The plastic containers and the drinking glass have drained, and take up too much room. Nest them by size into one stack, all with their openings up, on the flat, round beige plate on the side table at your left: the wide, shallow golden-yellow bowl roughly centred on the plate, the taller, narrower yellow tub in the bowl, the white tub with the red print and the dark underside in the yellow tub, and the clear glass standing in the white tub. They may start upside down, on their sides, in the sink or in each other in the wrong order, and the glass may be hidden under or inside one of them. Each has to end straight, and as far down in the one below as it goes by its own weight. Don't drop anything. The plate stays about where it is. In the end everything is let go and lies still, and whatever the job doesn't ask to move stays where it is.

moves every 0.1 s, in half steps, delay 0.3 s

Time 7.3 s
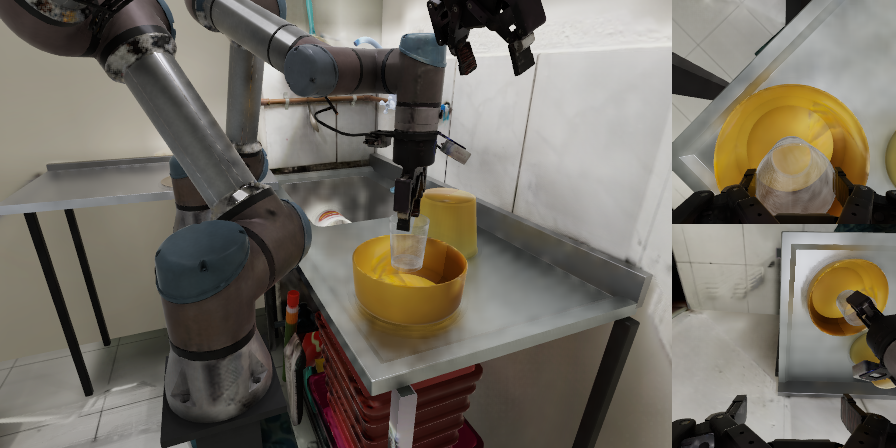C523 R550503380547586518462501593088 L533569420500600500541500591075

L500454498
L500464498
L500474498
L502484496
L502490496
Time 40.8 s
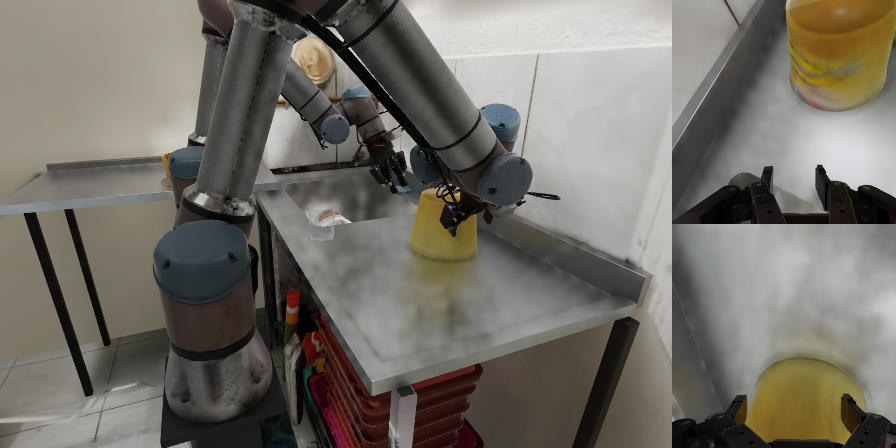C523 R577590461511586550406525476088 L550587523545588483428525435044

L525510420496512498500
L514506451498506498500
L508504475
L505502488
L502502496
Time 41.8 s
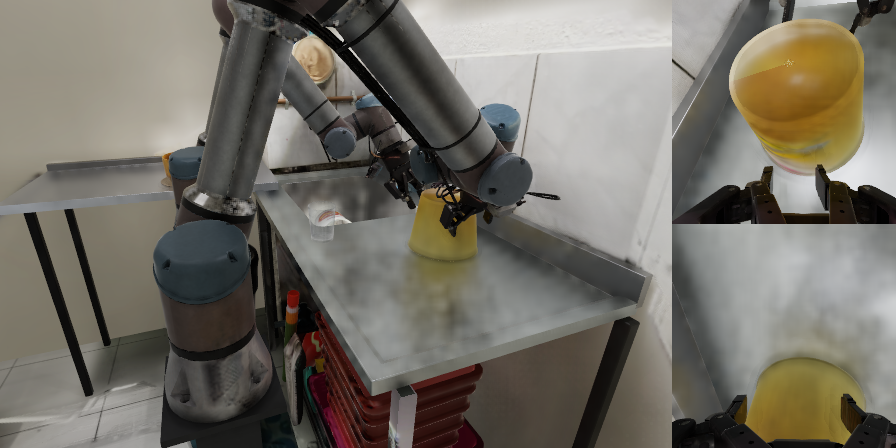C523 R577590461511586550406525476088 L557590504545586477423525442044

hold
R497504506 L505500494500500500540
R495510512 L507500489500500500540
R492516517 L510502483500500500540
R490520523 L514504477500500500540
R488522523 L514506477500500500531
R488522523 L514506477500502500516
R490518519 L514510479
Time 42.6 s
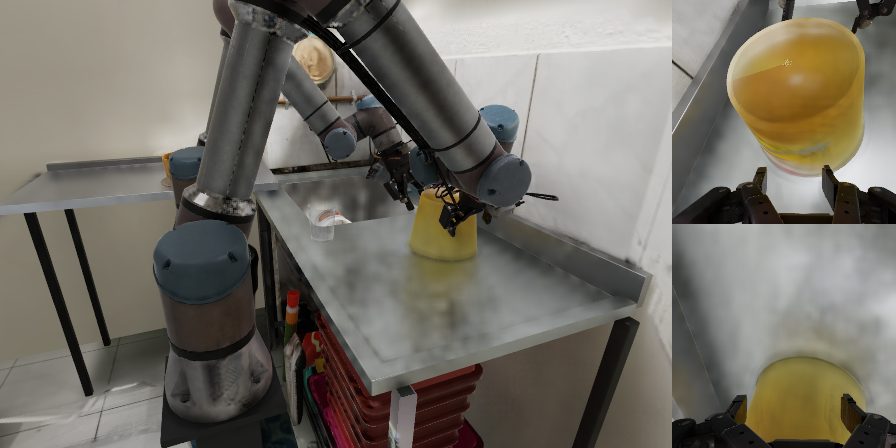C523 R577591462511586550406525476088 L557590503545586477423525442071

R490516517 L512510481
R493514513 L512512481
R493512511 L512512483
R495510510 L509510485
R495508508 L509508487
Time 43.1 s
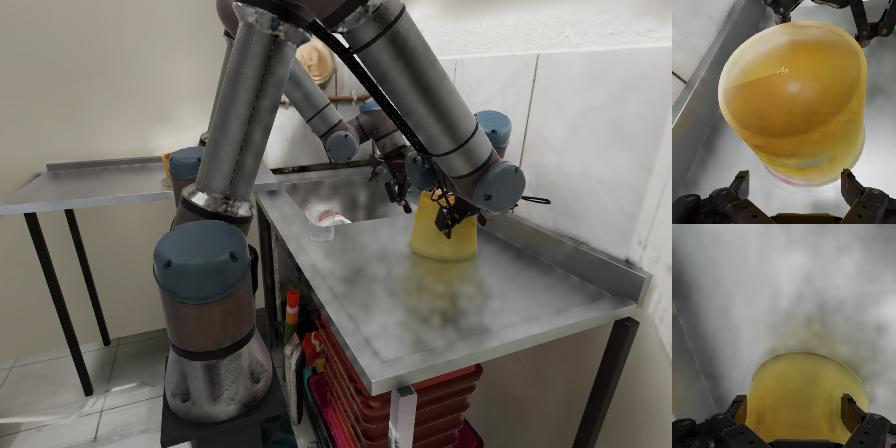C523 R576593465511586550406525476088 L559592500545586476422525442088

R495506506 L507508489
R498504504 L507506489
R498504502 L507506489
L507506491
L507504493
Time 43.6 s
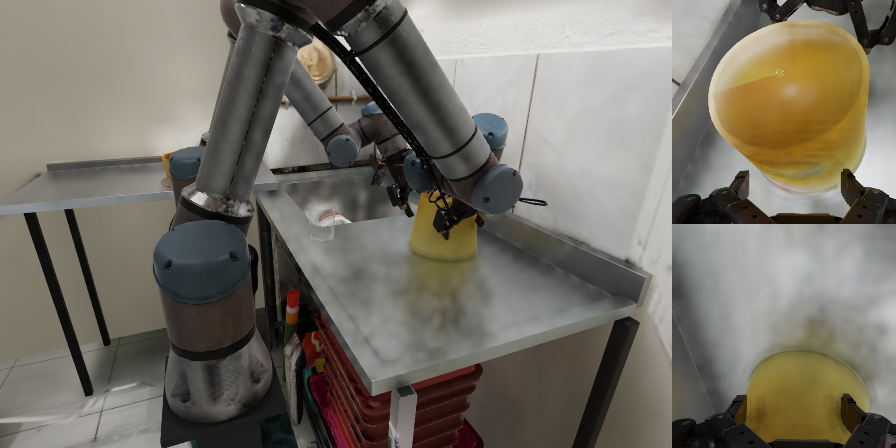C523 R575594466511586550406525476088 L560594498545586476422525442088

R498502502 L507502493
R498500504 L507500493
R498500504 L507498493
R497500506 L507498493
R497498506 L507498493
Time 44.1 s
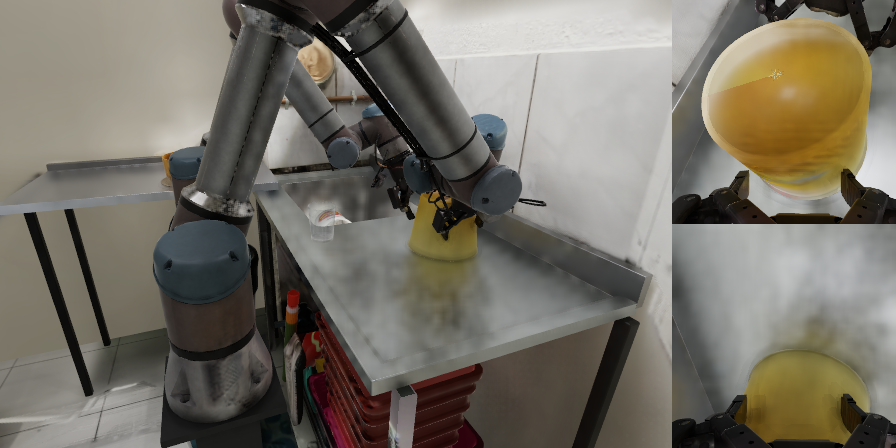C523 R575595466511586550406525476088 L560595496545586476422525442088

R497498508 L507498491
R497498508 L507498491
R497498508 L507496491
R499498506 L507496493
R499498506 L507496493
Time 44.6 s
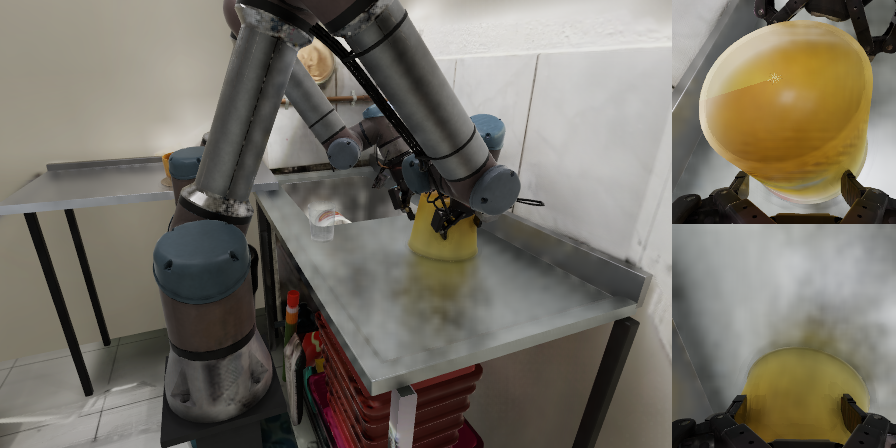C523 R574595467510586550406525476088 L561595495545586476422525442088

R499498506 L505498492
R499498506 L505498492
R501498506 L505498492
R501496506 L503498492
R501496506 L503498492
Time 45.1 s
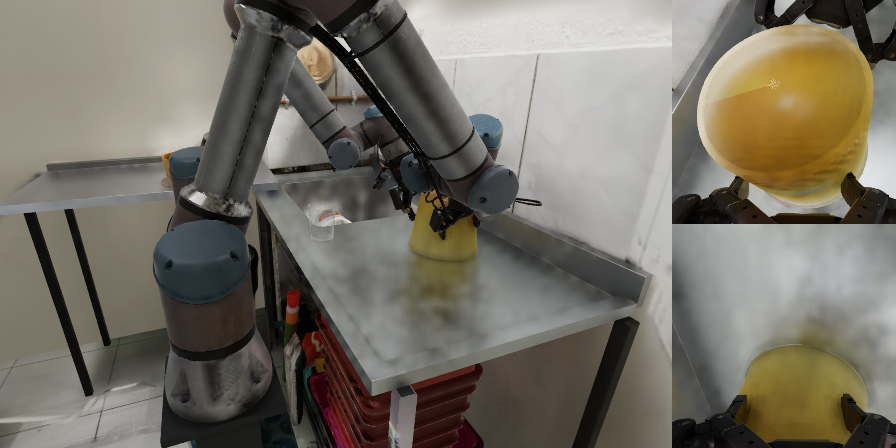C523 R574595468510586550406525477088 L561595495545586477422525442088

R502496504 L503498492
R502496504 L503498492
R500496504 L503498492
R500496504 L503498492
R500496504 L501498492
R500496504 L501498492
R500496504 L501498492
R500496504 L501498492
R500496504 L501498492
R500496504 L501498492
R499496506 L503498492
R499496506 L503498490
R499492506500500502500 L503492490498500502500
R499486506500500504500 L503488490496502504500
R497476506497500510500 L501476490493502509500
R498466504495500514500 L501466490493502513500
R496456504495500516500 L501458490491504515500
R496450502492502517500 L499454488490504517500
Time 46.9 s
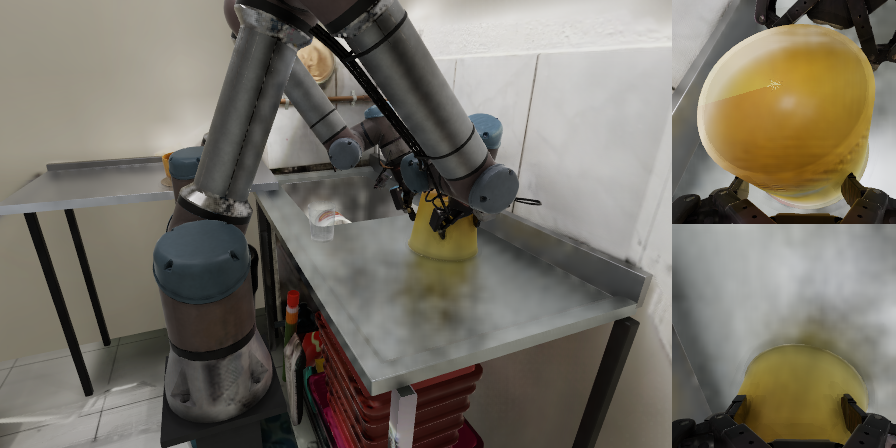C523 R573595468510587549406523477088 L561595495544587477422524442088

R492450501492502519500 L497452486488504519500
R492448499492502521500 L497452486488504521500
R490450497490502523500 L493452483486504523500
R488450495490502525500 L494452481486506525500
R485450491490502527500 L490452477486506527500
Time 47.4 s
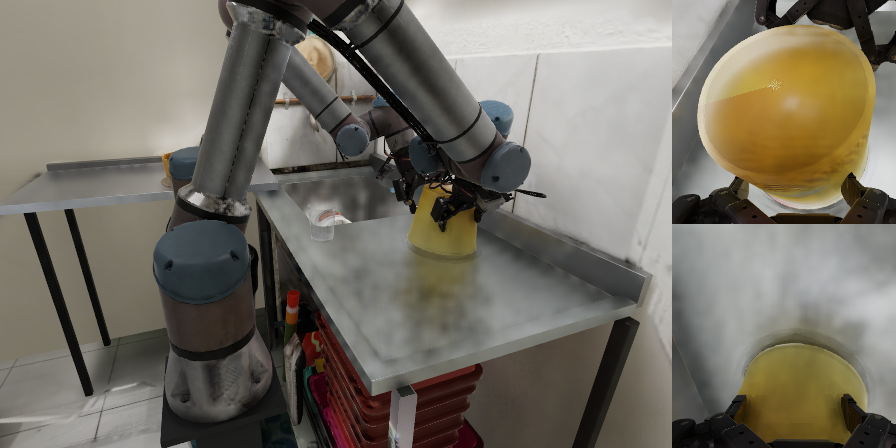C523 R573590468502589545404513477088 L561590494535589473420514441088

R483452488489502529500 L488454475485506529500
R479456484487504531500 L485456471483506531500
R477458482487504535500 L483458468483506533500
R476464478487504537500 L481464466481506536500
R474470476485504539500 L479472462481506538500
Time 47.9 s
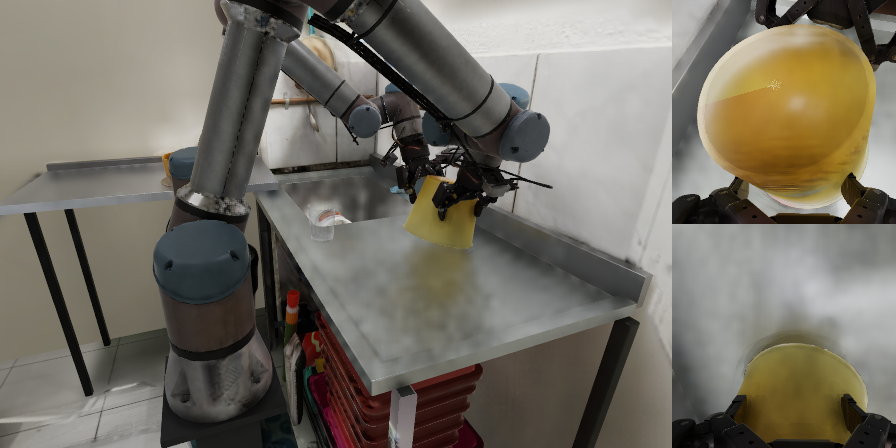C523 R571584466489591539402498478088 L559584492522592466418498442088

R472478473484504541500 L477480460480506540500
R472482471484504541500 L475484460480506540500
R470486471484504541500 L476486458480504540500
R470486471486504541500 L476486458480504540500
R470488471486504541500 L476486458480504540500
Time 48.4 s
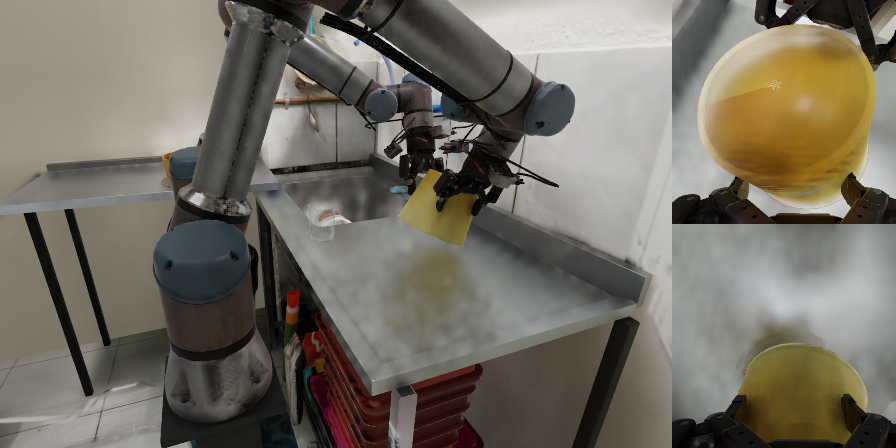C523 R567580461472591531405477481088 L556580488502591458420477445088

R471488469486504541500 L476488458480504540500
R471490469486504541500 L476488458482504541500
R471490469486502541500 L476488458482504541500
R473490469486502541500 L476488458482504541500
R473490469486502543500 L476488456482502541500
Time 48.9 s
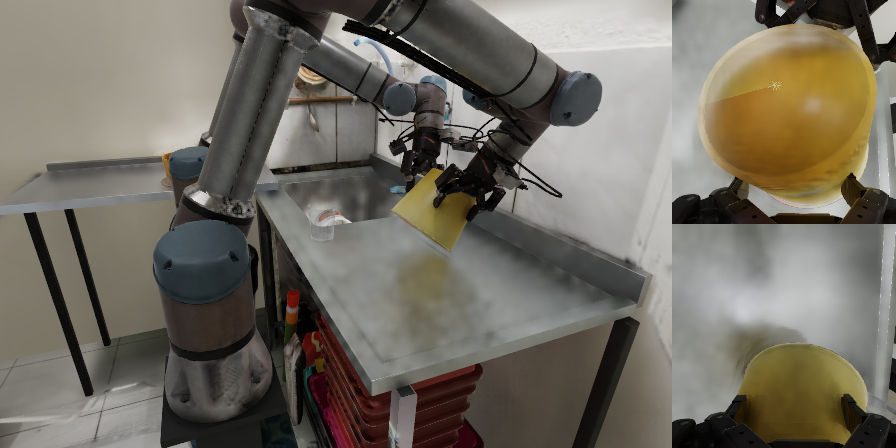C523 R562579456453585525412455486088 L552580483482585450426455450088

R473490469484502543500 L476488456480502540500
R473490469484502543500 L476488456480502542500
R473490469484502543500 L476488456480502542500
R475492470484502545500 L478488458480502542500
R474494472484502545500 L478492458482502543500
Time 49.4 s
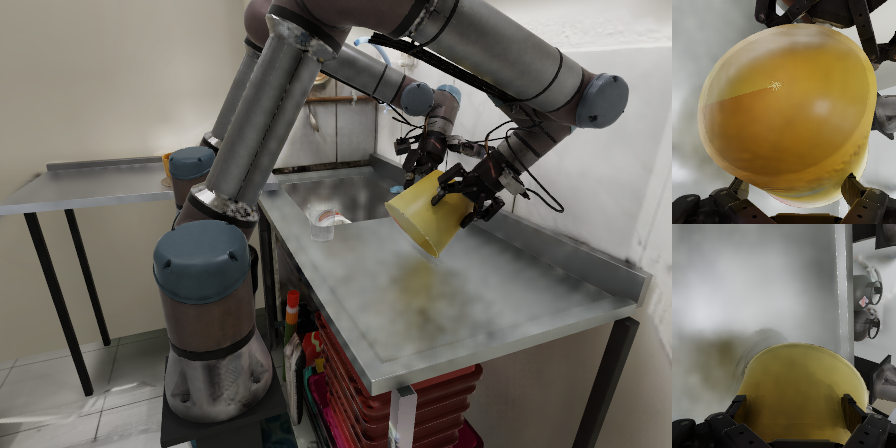C523 R558579451436574518424436491088 L548579478464575444438436455088

R476498472486502545500 L479494460482500543500
R478504474486502545500 L481500460482500543500
R480508476486502545500 L483506462482500543500
R484516478486502543500 L485512465482500543500
R485520483486500541500 L489518469482500541500
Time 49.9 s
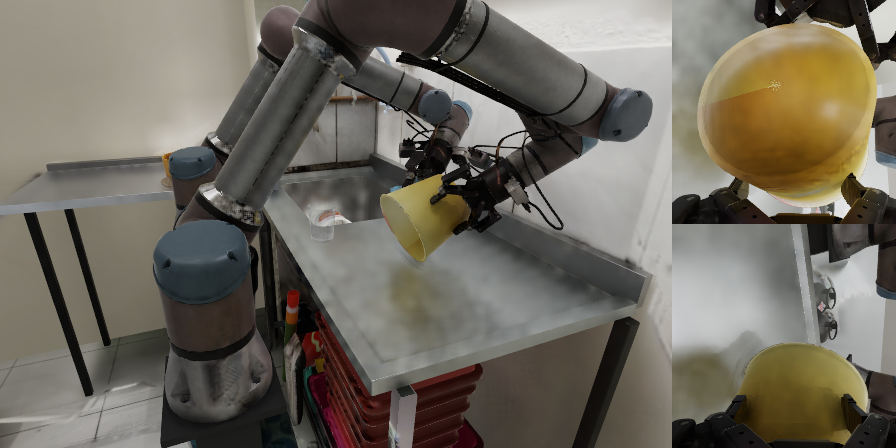C523 R554578446420559513440420498088 L544579473448559438454420462088

R489518487489500533500 L492516473485500533500
R493520491489500529500 L496518478486498527500
R495520493490502525500 L498518482488498523500
R496520496492502523500 L499518484488498521500
R498516498494502520500 L501514486490498517500
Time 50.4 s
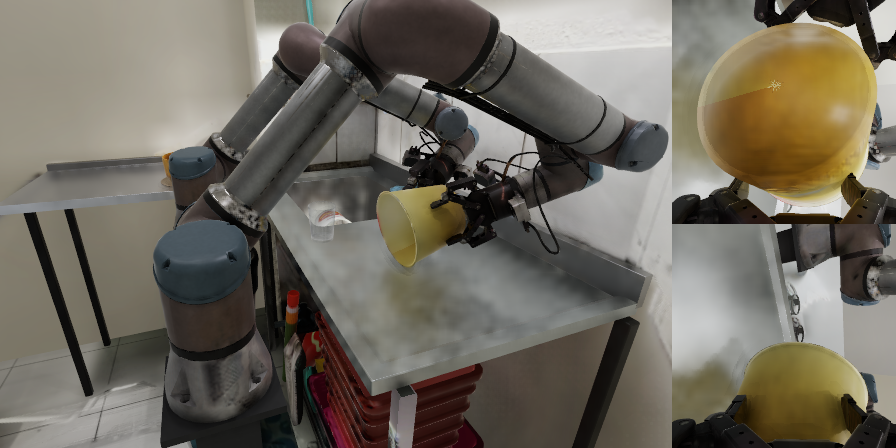C523 R551581443410542509458409504088 L541581470437542434472409468088

R498514500494502518500 L503512488493498515500
R500514502495500516500 L505512490493498513500
R500514502495500516500 L505512490493498513500
R500514504495500514500 L507512491493498513500
R500514504497500512500 L505510492493500511500
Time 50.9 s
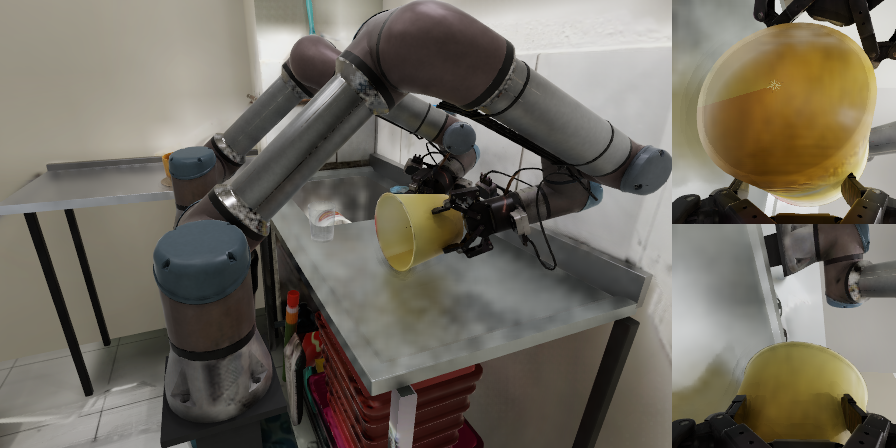C523 R551584441406532508468406509088 L540584469434532432482406472088

R500512504497502512500 L507510493495500512500
R499512506497502510500 L507508495495500510500
R501510506497502510500 L507508495495498508500
R501508506497502510500 L507508495495498508500
R501508506497502508500 L507506495495498506500
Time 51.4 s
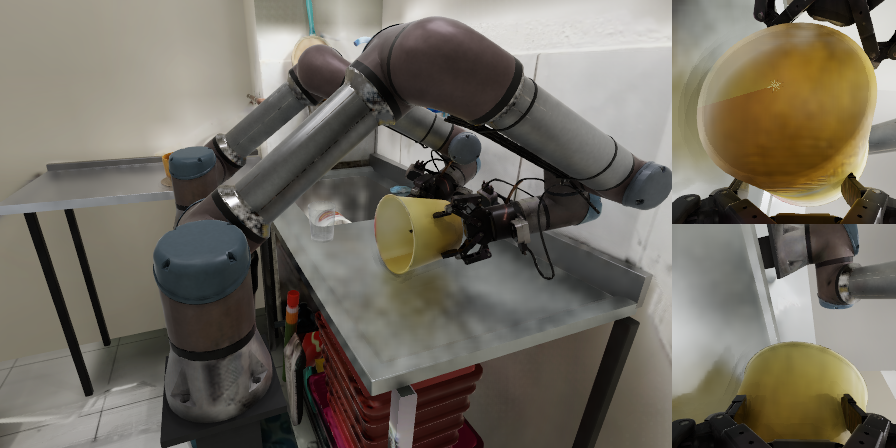C523 R551586441404526507475404511088 L540587468432526432489404475088

R501508506497502508500 L507506495495498506500
R501506506497500506500 L505504494495498506500
R501506506497500506500 L505504494495498506500
R501506506499500506500 L505504494495498506500
R501504506 L505502494
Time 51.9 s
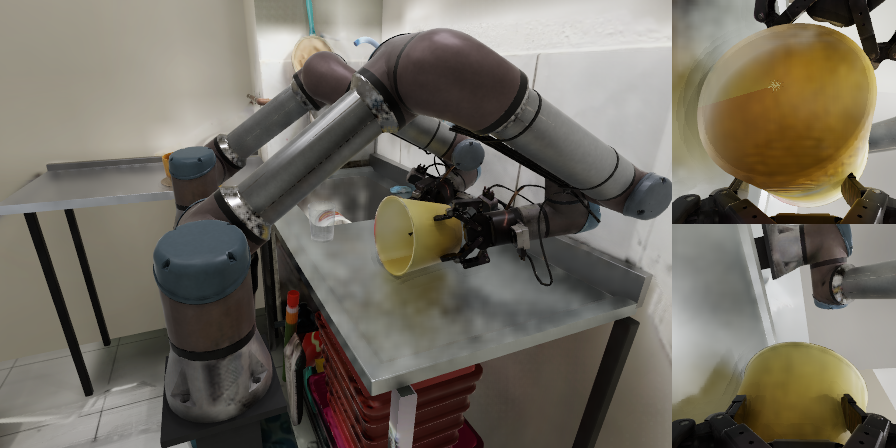C523 R551588441403522506479403513088 L540588468431522431493403476088

R501506506 L507504495
R499506506500502504500 L507504495
R499506506 L507504495
R499506506 L507504495
R499506506 L507504493498500500500
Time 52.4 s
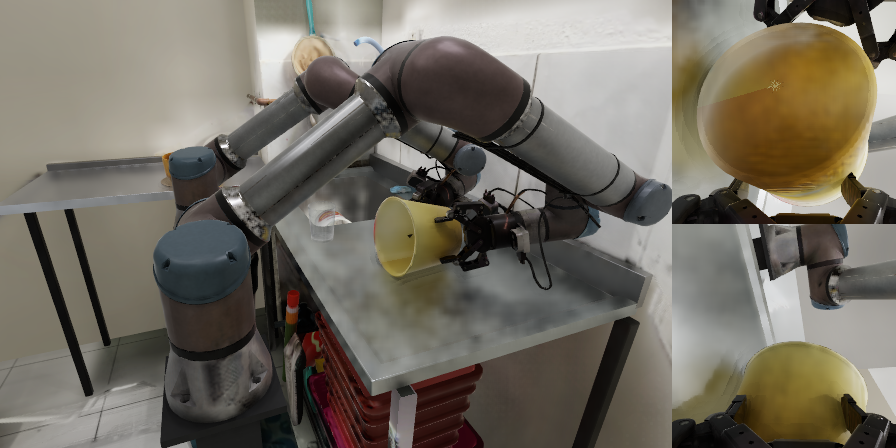C523 R551589441402519506482403513088 L540589468431519431496403478088

R501506506 L507504493
R501504506 L505502492
R501504506 L505502494
R500500500500500500500 L500500500
hold
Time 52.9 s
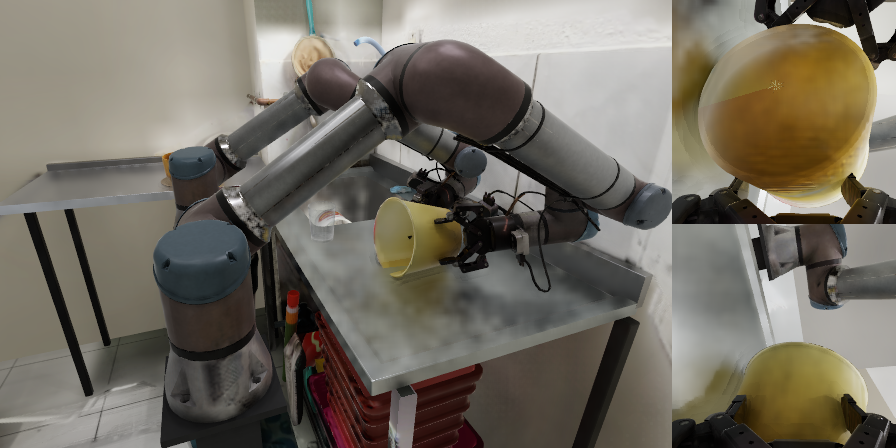C523 R551589441402518506483402514088 L541590468430518430497402478088

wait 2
R502500496 L500500502
R505500492 L500498504
R507498487 L497498508
R510498479 L495498512
R515492471 L493494515506498497500
R515488467 L490492519509496491500
R515480463 L486486517518492481500
R515476461 L482482517524490474500
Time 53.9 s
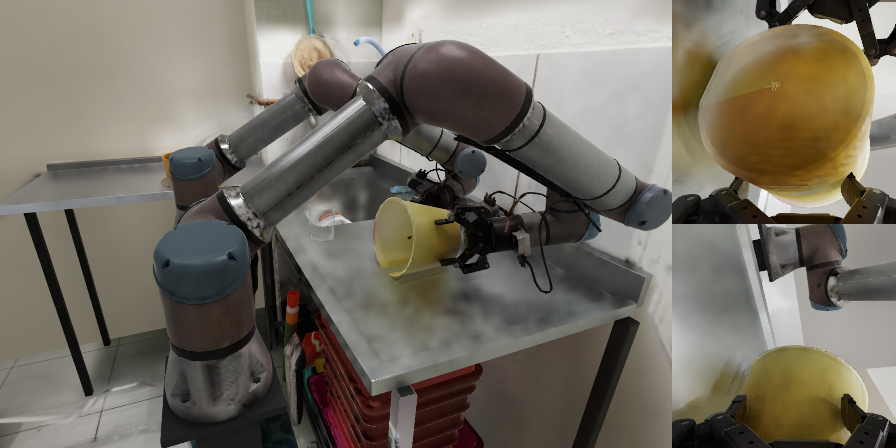C523 R551590440402518506483403514088 L540590469431518430496402479088

R513476469 L487484511520490478500
R513474469 L485480509527488472500
R511474469 L483476507529486466500
R510478475 L488480505525488472500
R511476471 L486476505529486468500
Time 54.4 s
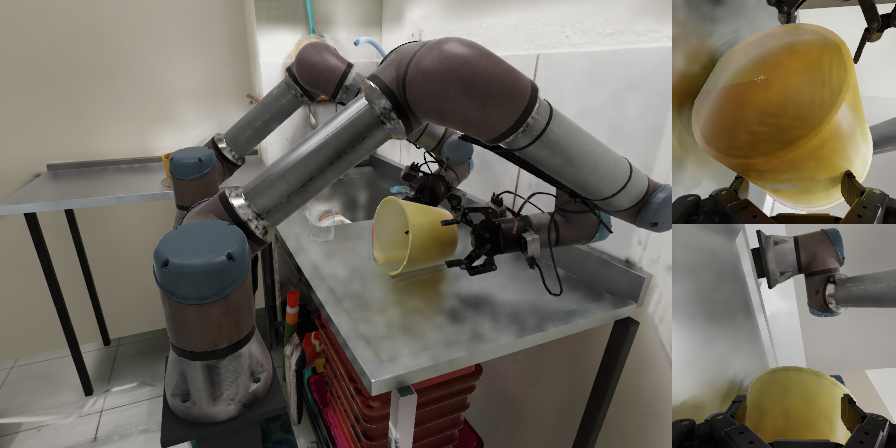C523 R553587435402518506483402514088 L538588472436531430488406469088

R511474469 L484474505531486465500
R510478475 L486480503527488472500
R511476471 L486476503529486468500
R511474469 L484476503531486465500
R510478475 L488480503527488472500
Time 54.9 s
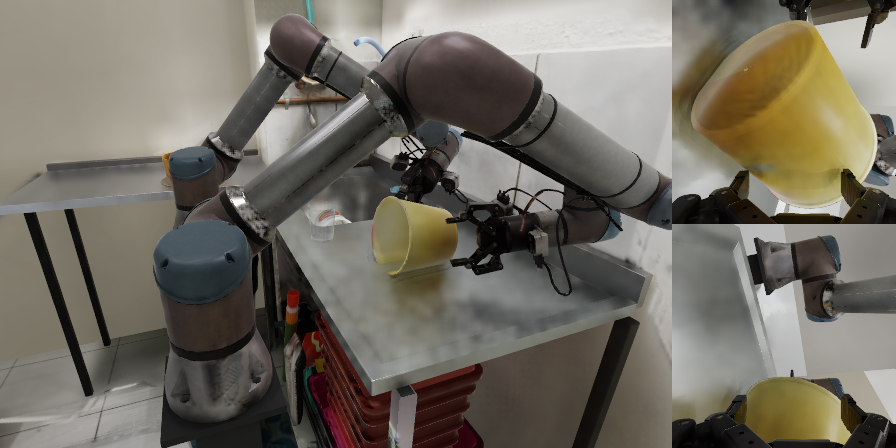C523 R554585431402518506483402514088 L536585473448552432475415454088

R511476471 L486476503529486468500
R511474469 L486474505531484465500
R513470465 L483472507536482459500
R515468463 L481468506540482455500
R513474471 L486474505531486465500
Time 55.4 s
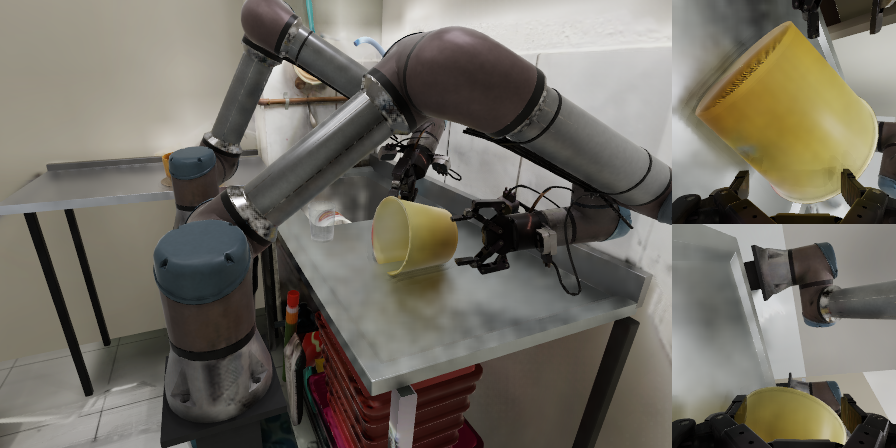C523 R556582427402518506483402514088 L534582473462568438466427440088

R513474469 L486474505531484465500
R513472467 L486472505533484463500
R510478473 L488478505527488470500
R511476471 L488476505529486466500
R513474469 L485474507531484465500
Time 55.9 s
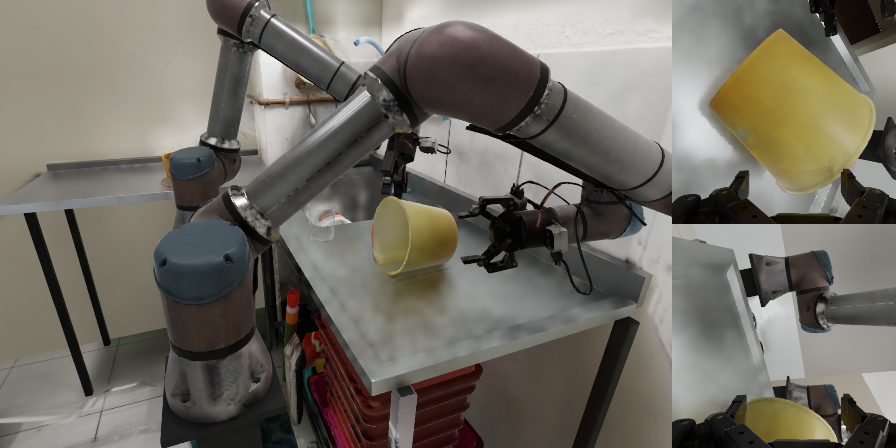C523 R557578422402518506483402514088 L531578474482584450459447426088

R510478475 L490478505525488470500
R510478477 L488476505529486466500
R510480479 L486472505531484465500
R507484485 L484474503536482461500
R505488488 L484474501538480457500
